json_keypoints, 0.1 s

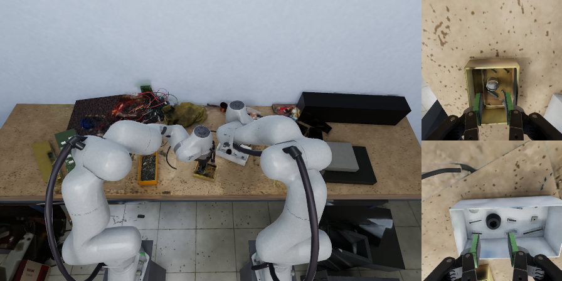R 575 -158 82, 0 0 -100, -42 -91 0, 44. L 441 -9 64, 0 -1 -100, 96 -26 0, 36. Camera -153 -31 1262, 54 -1 -84, 0 -100 1
{"right": {"points": [574.4, -158.4, 201.7, 588.2, -129.0, 81.9, 561.5, -187.0, 81.6]}, "left": {"points": [440.3, -8.2, 184.2, 467.7, -16.3, 64.3, 413.5, -1.5, 64.1]}}

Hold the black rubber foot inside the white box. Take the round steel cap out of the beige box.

{"right": {"points": [573.4, -157.9, 193.1, 587.2, -128.6, 73.3, 560.6, -186.4, 73.0]}, "left": {"points": [439.8, -7.9, 178.0, 466.6, -15.8, 58.1, 413.1, -1.1, 58.0]}}
